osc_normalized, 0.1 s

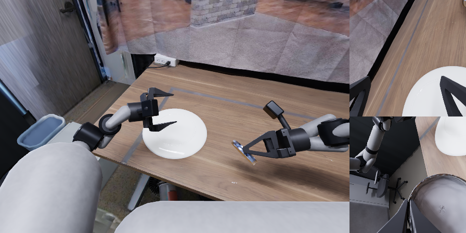R 321 -131 155, -2 95 -32, 51 -27 -82, 3. L 465 73 167, 33 -93 -19, -72 -12 -68, 83. Base. Camera 64 60 544, 70 0 -72, 0 -100 0

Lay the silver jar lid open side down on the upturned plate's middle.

[0.004, 0.014, -0.003, 0.038, 0.086, 0.011, 1.00, 0.009, -0.033, 0.009, -0.036, 0.038, 0.008, -1.00, 0.000, 0.000, 0.000]
